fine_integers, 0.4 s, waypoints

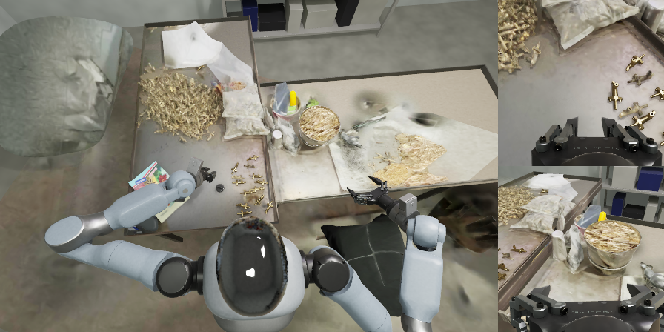R 305 -441 260, 75 33 -58, 41 -91 1, 103. L 436 162 134, 47 -24 -85, -47 -88 -1, 33. Camera 17 -1 1219, 37 -1 -93, -5 -100 -1
30454,-44083,25987,-25791,-5561,-13346,10320,43618,16175,13354,28161,-7132,8172,3331

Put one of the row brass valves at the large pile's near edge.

30454,-44083,25987,-25791,-5561,-13346,10320,47699,7508,9467,28651,-7698,6369,3268
